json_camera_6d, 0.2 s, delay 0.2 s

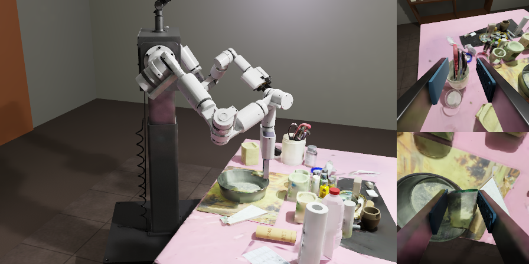R 267 161 1790, 0 94 34, -7 34 -94, 39. L 372 -163 2150, 66 71 -23, -58 28 -77, 36. Base. Camera 905, 0 -94 -34
{"right": {"position": [0.267, 0.161, 1.790], "rotation": [0.998, 0.020, -0.067, -0.070, 0.342, -0.937], "gripper": 0.039}, "left": {"position": [0.372, -0.163, 2.150], "rotation": [0.479, -0.642, -0.599, -0.578, 0.284, -0.765], "gripper": 0.036}, "base": [0.000, 0.000, 0.000]}

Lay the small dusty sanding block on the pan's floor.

{"right": {"position": [0.215, 0.215, 1.934], "rotation": [0.964, -0.089, 0.249, 0.265, 0.324, -0.908], "gripper": 0.026}, "left": {"position": [0.372, -0.163, 2.150], "rotation": [0.478, -0.642, -0.599, -0.578, 0.284, -0.765], "gripper": 0.036}, "base": [0.000, 0.000, -0.002]}
